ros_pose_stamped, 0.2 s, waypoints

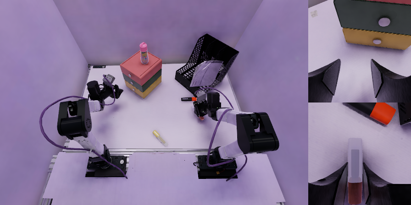R 320 -243 18, 60 31 -74, 46 -89 1, 25. L 446 275 107, 81 -51 -28, -53 -85 0, 54. Camera -127 20 854, 52 2 -85, 0 -100 -2
right_pose: {position: {x: 0.3198, y: -0.2435, z: 0.0184}, orientation: {x: -0.905, y: -0.222, z: -0.354, w: 0.083}}
right_gripper: {position: 0.0250}
left_pose: {position: {x: 0.4464, y: 0.2752, z: 0.1072}, orientation: {x: 0.768, y: -0.220, z: 0.578, w: 0.166}}
left_gripper: {position: 0.0543}

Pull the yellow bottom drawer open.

right_pose: {position: {x: 0.2998, y: -0.2535, z: 0.0484}, orientation: {x: -0.914, y: -0.218, z: -0.332, w: 0.076}}
right_gripper: {position: 0.0000}
left_pose: {position: {x: 0.4565, y: 0.2252, z: 0.0572}, orientation: {x: 0.726, y: -0.278, z: 0.601, w: 0.188}}
left_gripper: {position: 0.0544}
